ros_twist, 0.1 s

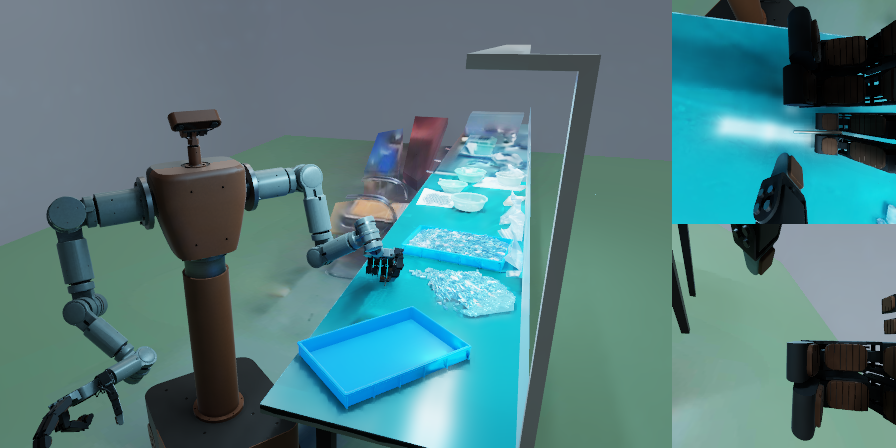R 472 -445 -15, 67 23 -70, -23 97 10, 144, tips -79 -43 124, -125 -203 92, -101 -217 86, -14 -82 62, 5 -92 53. L 260 602 19, 38 -21 -90, -85 31 -43, 32, tips -72 79 104, -74 119 110, -51 132 110, -12 83 62, 8 92 53. Base. Camera 1592 -468 863, -80 50 -34, 53 85 0

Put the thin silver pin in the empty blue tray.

right_twist: {linear: {x: 0.000, y: 0.000, z: 0.000}, angular: {x: 0.00, y: 0.00, z: 0.00}}
right_gripper: {position: 0.144}
right_thumb: {thumb_x: 0.000, thumb_y: 0.000, thumb_z: 0.000}
right_index: {index_x: 0.000, index_y: 0.000, index_z: 0.000}
right_middle: {middle_x: 0.000, middle_y: 0.000, middle_z: 0.000}
right_ring: {ring_x: 0.000, ring_y: 0.000, ring_z: 0.000}
right_little: {little_x: 0.000, little_y: 0.000, little_z: 0.000}
left_twist: {linear: {x: -0.002, y: -0.001, z: -0.013}, angular: {x: 0.00, y: 0.00, z: 0.00}}
left_gripper: {position: 0.035}
left_thumb: {thumb_x: 0.000, thumb_y: 0.000, thumb_z: 0.000}
left_index: {index_x: 0.000, index_y: 0.000, index_z: 0.000}
left_middle: {middle_x: 0.004, middle_y: -0.011, middle_z: -0.004}
left_ring: {ring_x: 0.000, ring_y: 0.000, ring_z: 0.000}
left_little: {little_x: 0.000, little_y: 0.000, little_z: 0.000}
cmd_vel: {linear: {x: 0.000, y: 0.000}, angular: {z: 0.00}}
